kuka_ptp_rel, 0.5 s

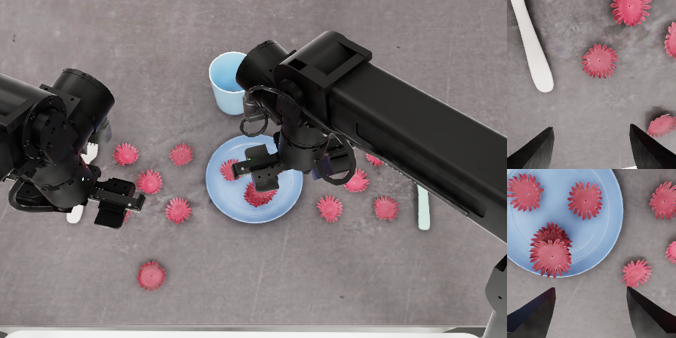R joints 41 109 92 -73 0 25, 270 -65 96, 0 0 -100, 28 -96 0, 54. L joints -24 85 63 -69 0 -9, 222 209 92, -1 0 -100, -24 -97 0, 57. Camera -5 6 730, 42 -2 -91, 0 -100 2

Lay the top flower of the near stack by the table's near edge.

R: PTP_REL {A1 2.53, A2 5.26, A3 6.69, A4 -1.49, A5 0.01, A6 2.55}
R: GRIP(55.4)
L: PTP_REL {A1 0.70, A2 0.17, A3 0.40, A4 -0.19, A5 -0.01, A6 0.72}
L: GRIP(57.5)
